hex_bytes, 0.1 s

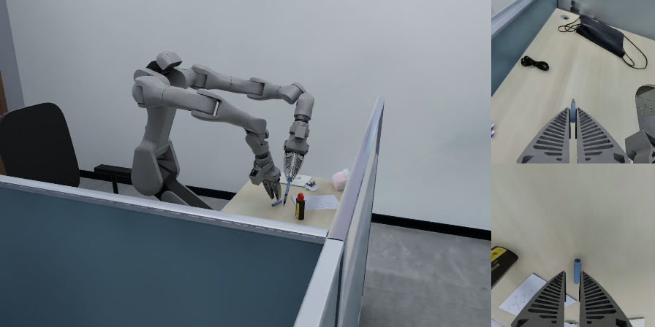R 135 817 1796, 27 93 27, -75 3 66, 26. L 181 658 1630, -22 81 -55, -98 -18 12, 10. Camera 869, 0 34 94, 100 0 0

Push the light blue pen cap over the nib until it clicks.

8077F58167EF829816C657FC8048087EA7EE792FFF
